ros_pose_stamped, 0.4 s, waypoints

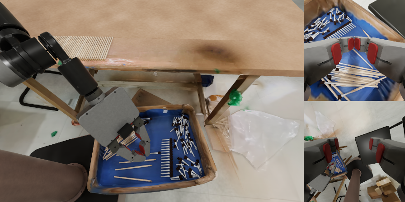R 414 -423 347, 29 -1 -96, -65 -74 -18, 106. L 423 -42 41, 30 -50 -81, -86 -51 0, 12. Camera 437 -139 562, 13 51 -85, 96 -28 -2
right_pose: {position: {x: 0.4135, y: -0.4228, z: 0.3465}, orientation: {x: -0.923, y: 0.356, z: -0.139, w: 0.046}}
right_gripper: {position: 0.1058}
left_pose: {position: {x: 0.4229, y: -0.0417, z: 0.0414}, orientation: {x: 0.825, y: -0.474, z: 0.267, w: 0.152}}
left_gripper: {position: 0.0115}

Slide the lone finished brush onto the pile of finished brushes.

right_pose: {position: {x: 0.4135, y: -0.4228, z: 0.3465}, orientation: {x: -0.923, y: 0.356, z: -0.140, w: 0.046}}
right_gripper: {position: 0.1060}
left_pose: {position: {x: 0.4221, y: -0.0415, z: 0.0360}, orientation: {x: 0.818, y: -0.490, z: 0.259, w: 0.150}}
left_gripper: {position: 0.0117}
